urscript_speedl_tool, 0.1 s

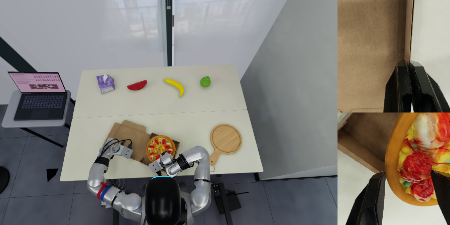R -24 980 194, -3 96 27, -51 -25 83, 44. L -295 1031 232, 1 100 -5, -35 -4 -94, 2. Camera 1062, -1 90 43, 100 2 0

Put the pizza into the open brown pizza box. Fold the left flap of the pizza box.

speedl(in_tool([0.020, 0.006, 0.003, 0.00, 0.00, 0.00]), a=5) # right
rq_move(255) # right
speedl(in_tool([0.002, -0.003, 0.000, 0.00, 0.00, 0.00]), a=5) # left
rq_move(255) # left
